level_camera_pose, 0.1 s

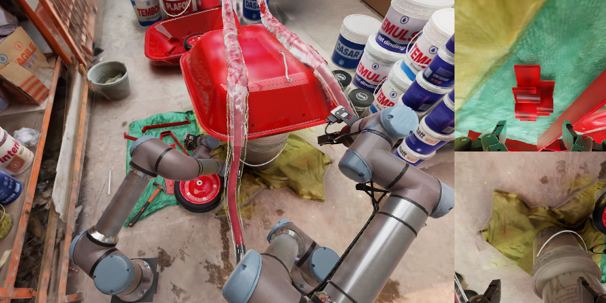R 376 667 490, -5 88 47, -100 -2 -6, 87. L -250 1219 895, -56 67 48, -65 0 -76, 69. Camera 1275, 0 83 56, 100 0 0
R594667373495588547400498494087 L438805474444567548435500424069

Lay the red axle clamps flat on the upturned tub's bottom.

L438811474444567548435500424070
